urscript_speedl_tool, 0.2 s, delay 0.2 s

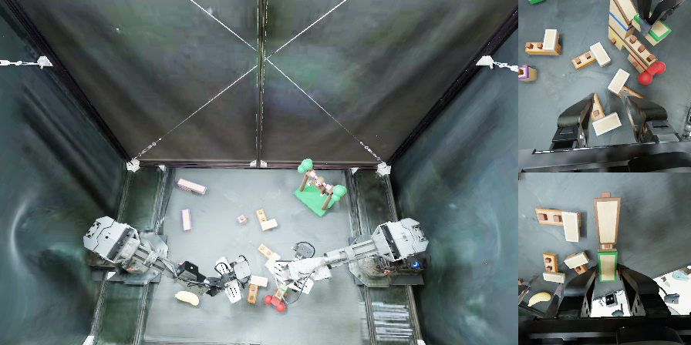R 115 1125 125, -1 100 -1, 85 0 -52, 30. L -36 1146 151, 58 77 27, 42 0 -91, 45. Camera 1241, 1 89 45, 100 -2 0

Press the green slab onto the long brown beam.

speedl(in_tool([-0.001, -0.001, 0.014, 0.00, 0.00, 0.00]), a=5) # right
rq_move(255) # right
speedl(in_tool([0.000, 0.000, 0.000, 0.00, 0.00, 0.00]), a=5) # left
rq_move(63) # left
